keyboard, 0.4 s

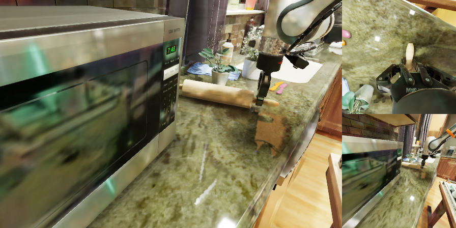R 334 316 750, 1 100 0, -31 0 -95, 36. Camera 349, 3 46 89, 100 -7 0

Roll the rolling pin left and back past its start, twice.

> f1 x1
